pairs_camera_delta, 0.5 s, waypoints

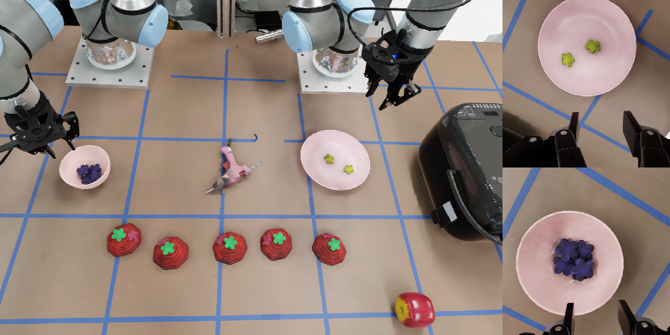R -458 -44 786, -7 50 87, -84 45 -32, 43. L 298 -162 767, -8 49 87, -52 -76 38, 44. Camera 802, 7 -49 -87

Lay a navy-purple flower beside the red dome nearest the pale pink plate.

R: position x=+19 y=+22 z=+18 rotation rx=+1.9 ry=-19.6 rz=-34.2 grip=+1 | L: position x=+0 y=+0 z=+0 rotation rx=+0.0 ry=+0.1 rz=+0.0 grip=-1
